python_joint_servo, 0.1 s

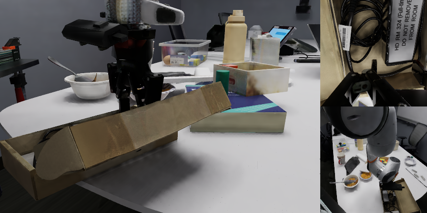R joints -33 39 9 -128 -14 165 -50, 475 -174 37, -2 4 -100, -61 79 5, 58. Camera 505 -665 210, 4 95 -30, 100 -4 0
arm.servo_j([-0.572, 0.681, 0.163, -2.238, -0.252, 2.874, -0.875])
arm.gripper.move(0.058)

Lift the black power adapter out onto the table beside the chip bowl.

arm.servo_j([-0.582, 0.686, 0.135, -2.255, -0.257, 2.902, -0.868])
arm.gripper.move(0.057)
